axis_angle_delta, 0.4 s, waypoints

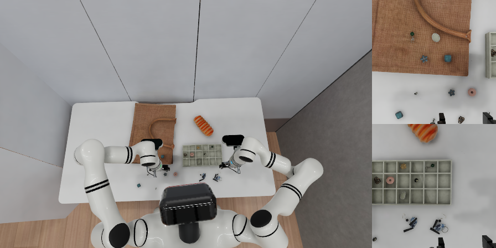R 251 -209 181, 1 5 -100, 3 -100 -5, 59. L 250 132 169, -1 -3 -100, -2 -100 3, 59. Camera 68 11 1303, 35 -1 -94, -4 -100 0

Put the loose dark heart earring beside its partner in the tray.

right position: -3.8 0.6 0.1; rotation: -0.38 0.88 -0.27 7.5
left position: -5.0 -2.7 0.0; rotation: 0.93 0.04 0.37 1.7
